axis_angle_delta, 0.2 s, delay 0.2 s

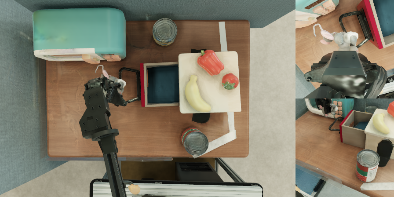R 332 123 120, -3 0 -100, -35 -94 1, 41. Camera 349 14 769, -3 2 -100, 4 -100 -2

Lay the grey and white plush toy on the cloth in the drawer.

position: 0.3 -3.8 0.6; rotation: -0.01 -0.02 -1.00 17.6; gripper: 2.5
